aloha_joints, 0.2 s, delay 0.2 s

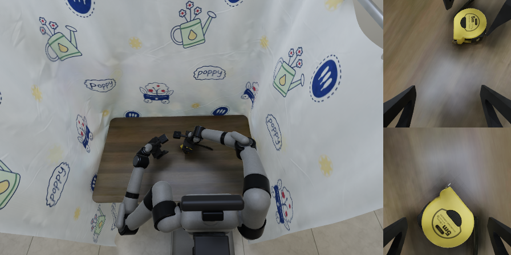R joints -66 3 -85 -64 49 39 -25, 463 94 61, 7 35 -94, 98 -21 0, 89. L joints 22 46 23 -142 -4 40 -70, 425 226 116, 41 -52 -75, -86 -49 -13, 70. Camera -119 50 1207, 53 0 -85, -2 -100 -2
[0.385, 0.806, 0.402, -2.473, -0.067, 0.693, -1.224, 0.78, -1.160, 0.045, -1.489, -1.122, 0.857, 0.675, -0.428, 0.99]

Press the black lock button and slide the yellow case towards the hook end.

[0.396, 0.839, 0.429, -2.489, -0.020, 0.704, -1.208, 0.80, -1.219, 0.084, -1.483, -1.175, 0.895, 0.711, -0.439, 1.00]
